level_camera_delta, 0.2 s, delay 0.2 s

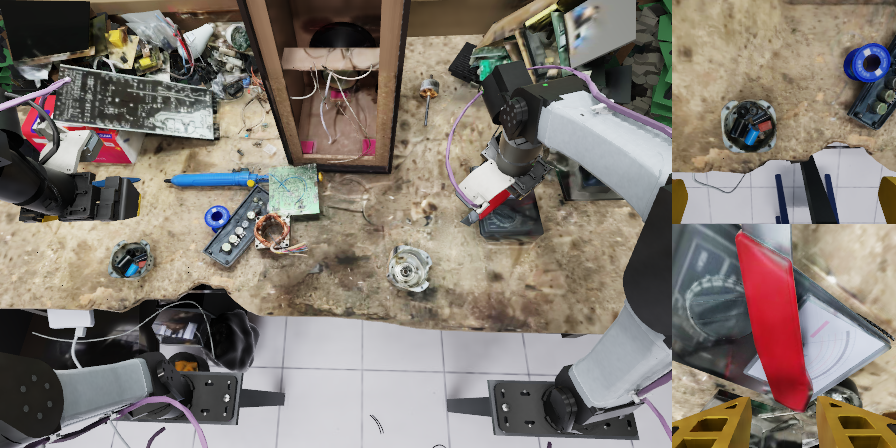R 262 634 360, 20 97 14, -59 0 81, 29. L -397 517 270, 2 97 22, 100 -2 -1, 93. Camera 726, -6 91 41, 100 7 0

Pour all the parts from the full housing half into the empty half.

R499513501500500500521 L483536495489501501500
